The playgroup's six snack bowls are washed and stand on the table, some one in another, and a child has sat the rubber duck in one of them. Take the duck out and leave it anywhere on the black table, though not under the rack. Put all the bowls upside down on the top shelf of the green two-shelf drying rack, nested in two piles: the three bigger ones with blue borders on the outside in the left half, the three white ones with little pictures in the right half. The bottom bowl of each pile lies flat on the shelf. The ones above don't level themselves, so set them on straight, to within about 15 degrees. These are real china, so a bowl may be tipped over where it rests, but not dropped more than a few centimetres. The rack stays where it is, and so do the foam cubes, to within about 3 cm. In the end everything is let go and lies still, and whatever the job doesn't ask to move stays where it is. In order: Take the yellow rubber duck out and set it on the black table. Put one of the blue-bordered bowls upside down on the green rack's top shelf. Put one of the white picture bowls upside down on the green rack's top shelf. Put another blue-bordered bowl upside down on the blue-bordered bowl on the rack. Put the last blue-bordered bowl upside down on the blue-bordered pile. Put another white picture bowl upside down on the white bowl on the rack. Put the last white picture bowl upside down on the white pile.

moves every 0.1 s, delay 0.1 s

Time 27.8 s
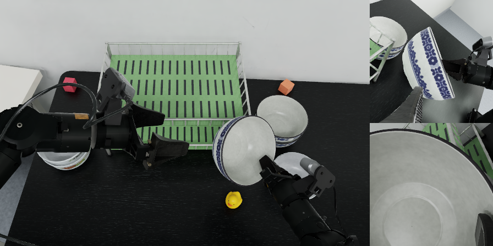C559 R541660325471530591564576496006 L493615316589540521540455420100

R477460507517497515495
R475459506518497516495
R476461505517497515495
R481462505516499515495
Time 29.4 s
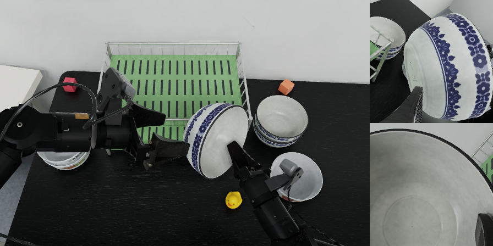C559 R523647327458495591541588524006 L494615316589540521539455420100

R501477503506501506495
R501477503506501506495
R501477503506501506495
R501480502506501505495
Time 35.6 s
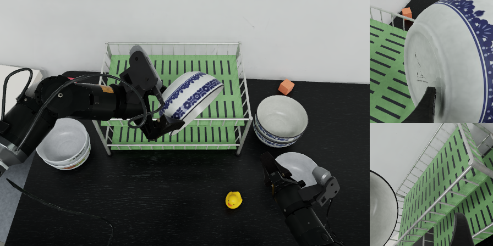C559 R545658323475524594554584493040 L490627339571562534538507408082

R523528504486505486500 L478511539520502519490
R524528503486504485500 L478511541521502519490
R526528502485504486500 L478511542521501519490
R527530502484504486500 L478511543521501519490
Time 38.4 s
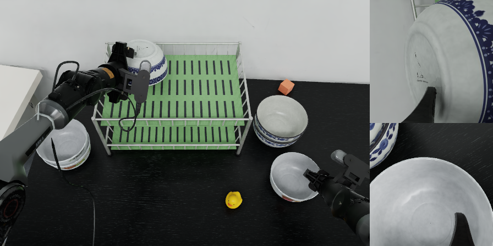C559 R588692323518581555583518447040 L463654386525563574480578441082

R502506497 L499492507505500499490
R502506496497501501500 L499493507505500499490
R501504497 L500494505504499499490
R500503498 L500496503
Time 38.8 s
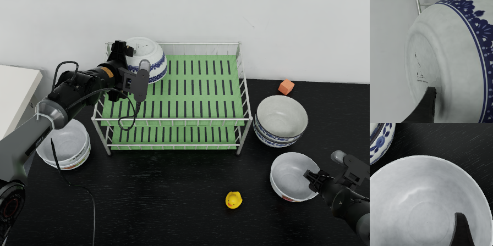C559 R589693323518582554583517446040 L463653387525560576480580443082

R500502499
hold
hold
hold
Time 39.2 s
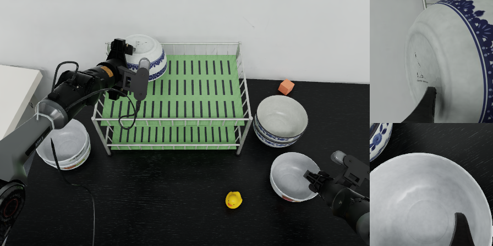C559 R589694323518583553582517446040 L462652388525559577481581444082

hold
R500505501 L501504501
R501509502500501500500 L501507501499501501490
R502518503501503500490 L501514502497500501490
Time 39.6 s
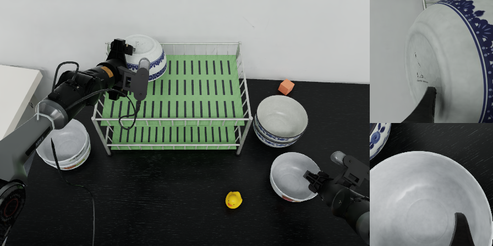C559 R589695322517584552582517445040 L462653388524559577481580444082

R502524504502504499490 L501519502496501502490
R501524501502504499495 L501518502497500501490
R499521499502504500500 L501515502
R498513499501503500500 L501508501
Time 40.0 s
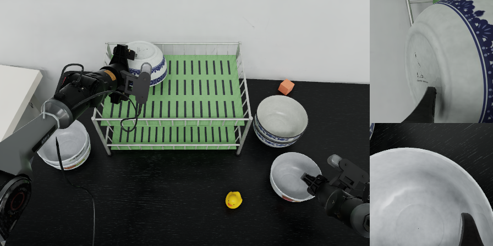C559 R590703323520584551579516441031 L462659388523563574479578441082

R498508499 L500503500
R498504499
R498502499
R498501498501500499469 L500500500500500500519
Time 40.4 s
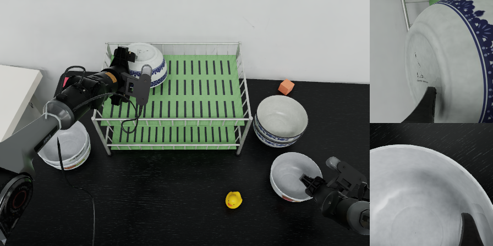C559 R590705323521583551578517440031 L462660388524562575480578441082

R498501498501499499469 L500499500500500500519
R498501498501499499484 L500500499499500500515
R498501498500500500494 L500503498
R498501498500500500494 L500503498
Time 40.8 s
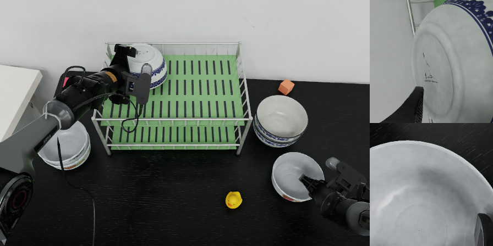C559 R590705323522583552578517440007 L463659389524561576480579442100

R498501498500499500494 L499503498
R498501498 L499503498
R499495499 L500504498496500501500
R499489500500498500494 L500504499495501502500
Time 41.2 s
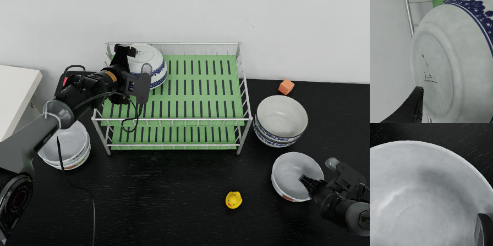C559 R590705323522582552578517440007 L462659389524562575480578441100

R490478498503497501494 L499500497491500503500
R484468498508497502494 L498499494488500504500
R474465498513498504494 L497488491489500503500
R468468497516499506494 L497479489491500502500
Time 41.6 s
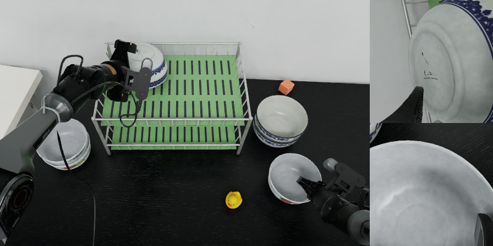C559 R584698321517581556581520446007 L462655388522569569477573435100

R475477499514500506494 L497485489493500502500
R476476503515500507494 L499484482492499498500
R473471508519500508494 L502483477491498494500
R468465512522498509494 L507487468487496488500
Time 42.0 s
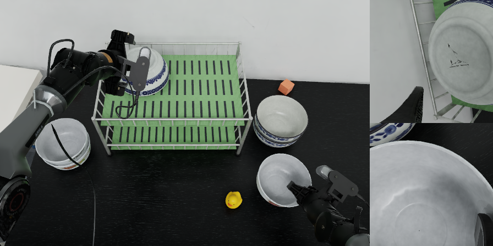C559 R574694318510576565580532450007 L462647384523572565479569431100

R467463514522497510494 L512490463485494484500
R468461516522498512494 L515494460483494481500
R469460516521498514494 L516498458481494480500
R470458516521498514494 L517500457480494481500
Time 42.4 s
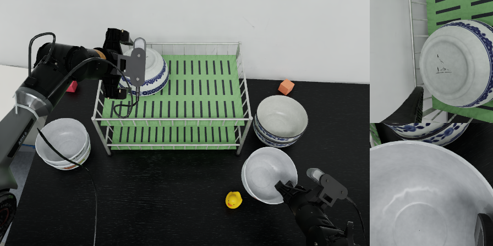C559 R562687320498563577579549462007 L466639373533575557497561421100

R469457516521498514494 L517500457480494481500
R470455516521497514494 L517499458480495481500
R472454515521498515494 L516499459480495481500
R472453513521497516494 L516498460479495481500
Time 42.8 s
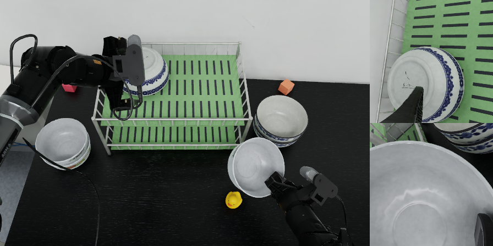C559 R552678323486549586573564475007 L472635360547576546513545412100

R471452512521496515494 L515497461479495481500
R472450511521496516494 L514496461479495481500
R472449510521495516494 L514496461479495481500
R473449509520496516494 L515495461479495481500
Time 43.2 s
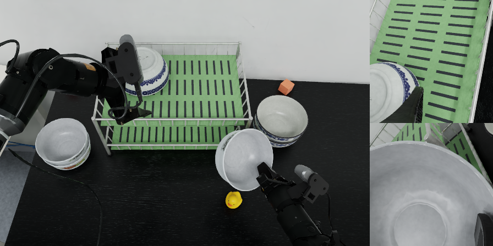C559 R543669325476534591566575489007 L476631349559573536525526407100

R471448508520495516494 L515494462479495482500
R470446508520494516494 L516493463479495482500
R471444508520495517494 L517493463479496482500
R480454507515497514494 L512498475485498487500
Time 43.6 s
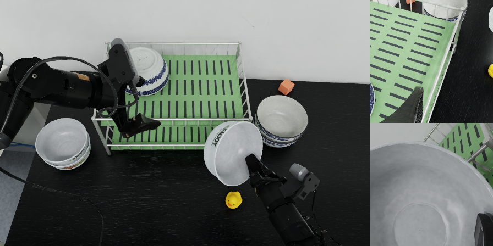C559 R533658326466514593554584508007 L482625336572564526535499406100

R479453505515497514494 L513498475485498487500
R478452505516497515494 L516496472483498486500
R483458505514498513494 L513499478486498489500
R488461504512499512494 L515497478486499489500
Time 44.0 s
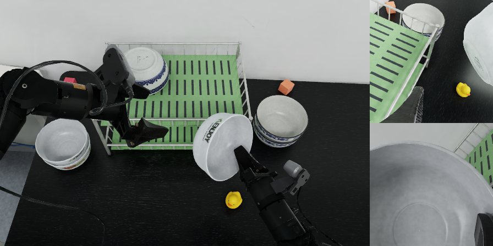C559 R527651327461502592547587518007 L485622330579557522537483409100

R490466503510499510494 L515497477486499489500
R491469502509499509494 L515498478485498489500
R495473503508500508494 L513498481487498490500
R498476503507501507494 L512499486489498491500
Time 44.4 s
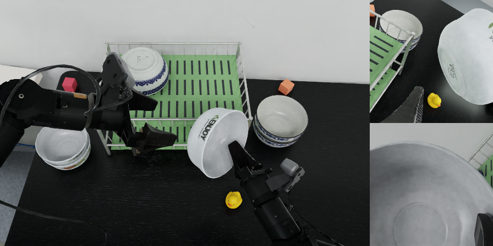C559 R523646327459495591542588524007 L490618322586548517536466413100

R500478503506501507494 L510500489490499492500
R500479503506501506494 L508502491491499494500
R500479503506501506494 L507502491492499495500
R500479503506501506494 L506503492493499496500
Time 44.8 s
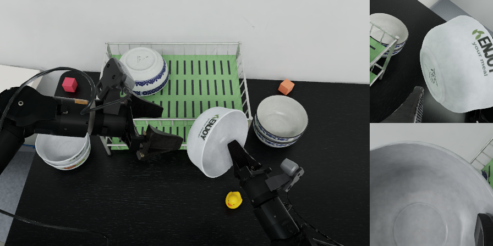C559 R523645327459493591541588525007 L492617320589543515535458416100

R500483502505501505494 L506503493493500496500
R500489501503500503494 L507503493493500496500
R500495500 L506504494493500497500
L504506495495500498500
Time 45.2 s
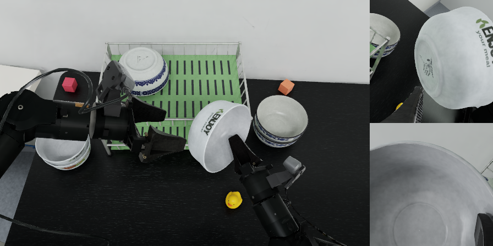C559 R523641328460487591537589528007 L493615318590540514534453419100

L502507497496500499500
L502507498497500500500
L502507499
L502507499
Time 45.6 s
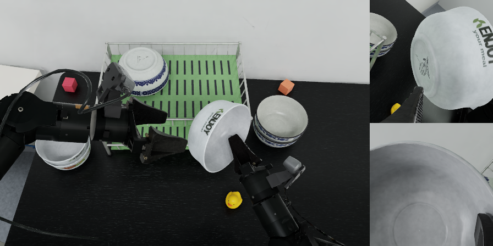C559 R523641328460487591537589529007 L494615317591539514533451420100

L501506499
L501505500
L501503500
hold
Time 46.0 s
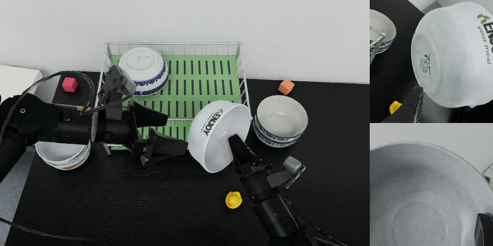C559 R523641327460487591537588529007 L494616316591540513533450420100

hold
hold
L504503502
L508505502
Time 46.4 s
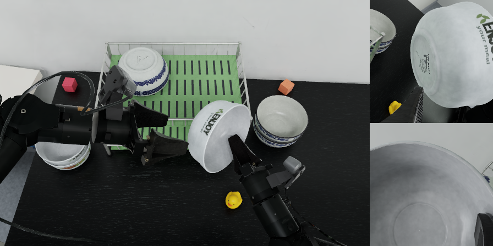C559 R523641327460487591537589529007 L494616316591540513533450420100

L514508503
L516510503
L516510503499500501500
L510507503
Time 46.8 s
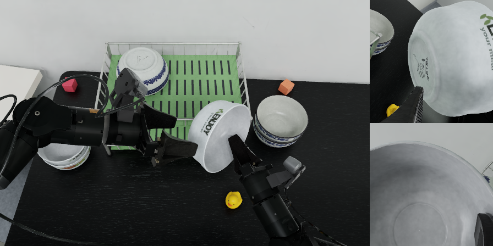C559 R523641327460487591537589529007 L499619317591540512533449421100

L508506503
L508505503
L508504503
L508504503
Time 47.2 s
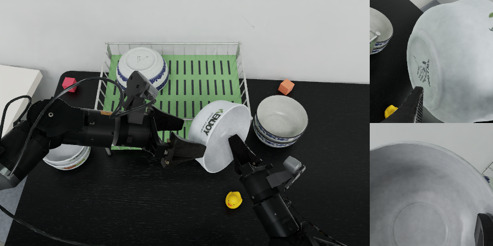C559 R523641327460487591537589529007 L502621317591540512533448421100

L507503503
L507503503
L507502503
L505501502
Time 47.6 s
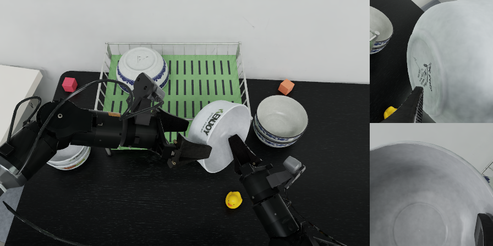C559 R523641327460487591537589529007 L504623317590541512534448421100

L503499502
L501498502
L501498501
L501498501501501500460
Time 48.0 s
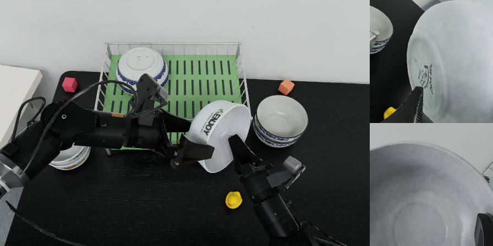C559 R523641327460487591537589529007 L505623317590541512534448421100

L501498502501501500460
L501498501501501500465
L500498500501501500476
L500498499501501500476
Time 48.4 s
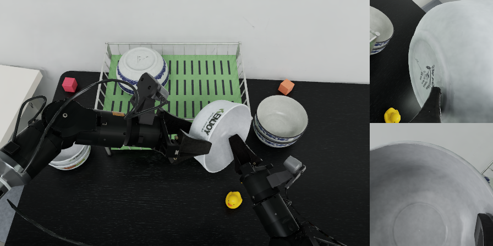C559 R523641328460487591537589529007 L505623318590541512534448421075

L500498499501501500476
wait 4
R500501500499500500519
R499501500499500500519
R500502500499500500513
R500506500 L499498501
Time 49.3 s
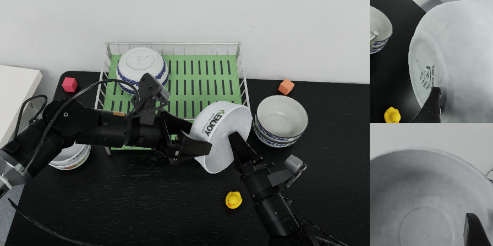C559 R523639328460486591535589530024 L505623318590541511533449421075

R500506500 L499498501
R500506500 L500498501
R500505500 L500498501
R505503494498500500516 L500497501
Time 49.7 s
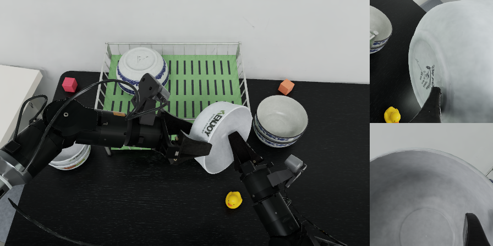C559 R523639328460486591535589530024 L505623318590541511533449421075

R510502489497500502516 L500496500500499499490
R518502482495500504507 L501497503503500500490
R523504478493500506500 L501499507505500502490
R521511488490501500500 L502502516511502506490
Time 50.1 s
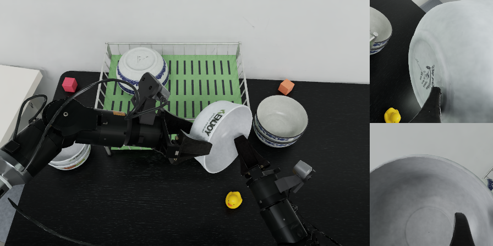C559 R527638324461486591531591528039 L505623318590541511533450420075

R517517500489503494500 L503505525516503510490
R514521511488504488500 L503508531519504512490
R514521517488505486500 L503510533521504513490
R514518520488505486500 L502510534521504514490
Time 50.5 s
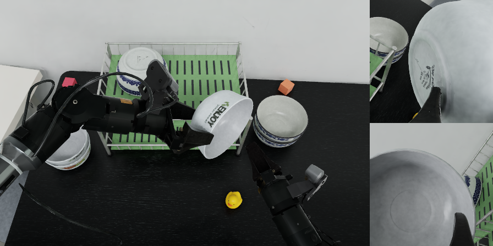C559 R533643323464499593536592515039 L506624325587548515533467411075

R513517520489505485500 L501509535522504514490
R513518521488504484500 L501509536522504514490
R514518522488504483500 L501509536522505514490
R516520522487503483500 L501509536522505514490
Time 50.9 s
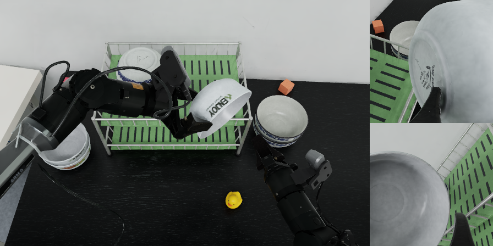C559 R539648330472517595552586500039 L507628338579558522529497404075

R516521522487502483500 L502509536522505514490
R518521523486502484500 L502509537522504514490
R519521523486502484500 L503509537522504514490
R521522523486501484500 L503509538522504514490
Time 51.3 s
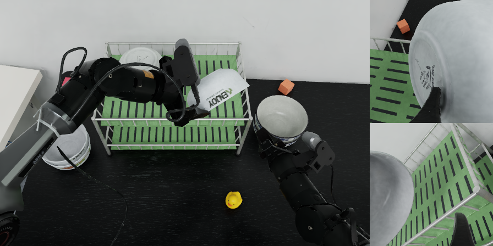C559 R545655338480536591565574485039 L507632349571564530520523405075

R523521523486501484500 L503509538523505514490
R526521523486500484500 L504509538523505514490
R528521523486500484500 L504509538523505514490
R530522523486499484500 L503508537523504514490
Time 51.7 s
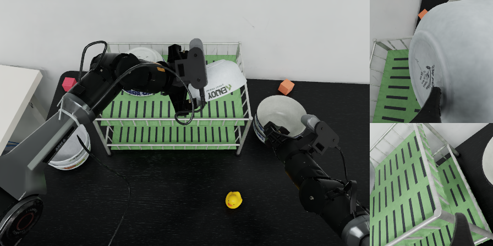C559 R553661346489551585576560474039 L508638361563567539506546411075

R532522523485499485500 L503507537523504514490
R523516515489498489500 L502502527517502509490
R523516515490498490500 L501501526516502508490
R527518517489498489500 L500501528517503509490
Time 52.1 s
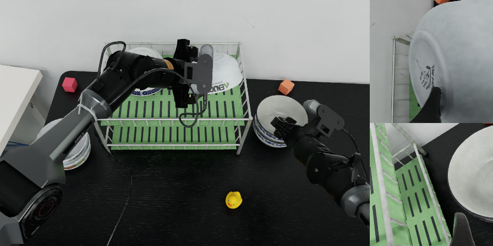C559 R561667351495562578582547468039 L508642369556568547495560420075

R524515515490499491500 L501498525515503508490
R526517515490498491500 L499500526516503509490
R529519517489497491500 L497501528517502510490
R526518516490497492500 L496499526516502509490
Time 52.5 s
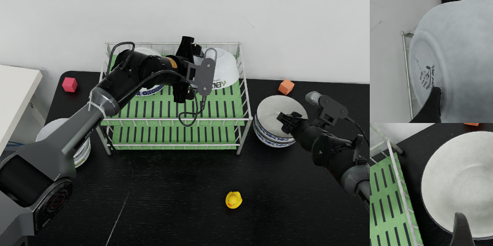C559 R570672358501571571588533466039 L507646377550568554482569430075

R526519515490497493500 L495499527515502509490
R524519514490498493500 L495498526515502508490
R524518514491497493500 L495497525514502508490
R519513510493498495500 L495495521512501505490
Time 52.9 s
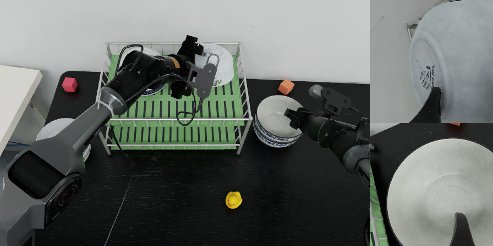C559 R578678363505577563591523466039 L506650383545566560470574440075

R516511507494498496500 L496495518510500503490
R514510506494498496500 L497495516509500502490
R513510505495498496500 L498495514508500501490
R512509504495498497500 L499495513507499500490
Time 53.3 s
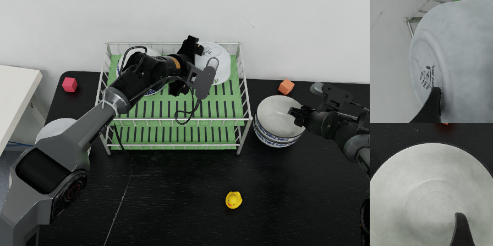C559 R582681365506580560592518466039 L505652386543566562465575444075

R511508503496499498500 L499494512506499500490
R510507503496499498500 L499493512506499500490
R508506502497499498500 L499493511506499499490
R507505502497499498500 L499493509506499499490
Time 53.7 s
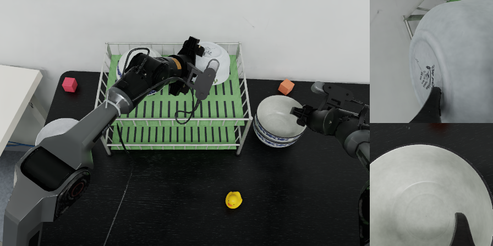C559 R584683367507581558593515467039 L506654388542565563464576445075

R507505501497499498500 L499494509506499499490
R506504501 L499494508505499499490
R505503500 L499494507504499498490
R504502499 L499494506504499498490
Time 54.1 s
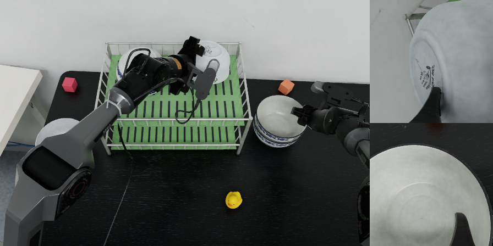C559 R585684367508582557594514467039 L506654389542565564464576447075

R504501499 L499493506504499498490
R504501499 L499492505504499498490
R504501499 L499492505504499498490
R502501499 L499493504503499499490
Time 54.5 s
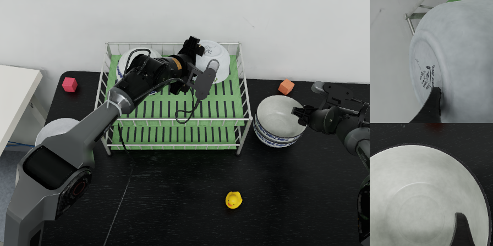C559 R586684367508583556594513467039 L506654390543563565464578448075

L499495502
L499496501
L500496501
L500497500
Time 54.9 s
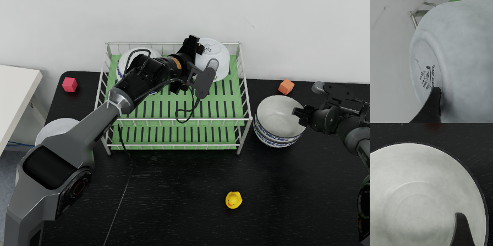C559 R586685367508583555594513468039 L505654391542562566464578449075

L500497500
L500497500
L500497500
L500498500
L500498500
L500498500
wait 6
